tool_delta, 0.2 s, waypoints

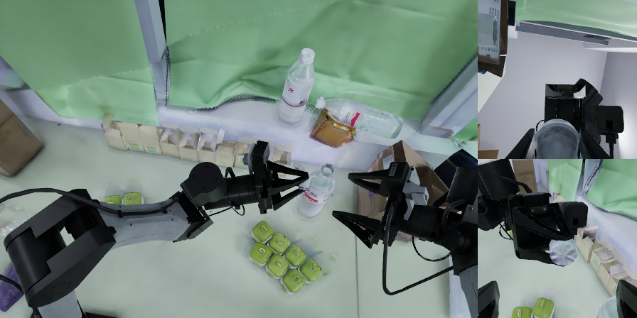R 223 511 234, -85 27 46, 48 1 88, 82. L 150 547 279, 98 -18 10, -20 -97 15, 30. Camera 814, 5 86 51, 100 -5 0

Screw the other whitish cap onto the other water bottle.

R501501500500500500501 L498507499498499501493
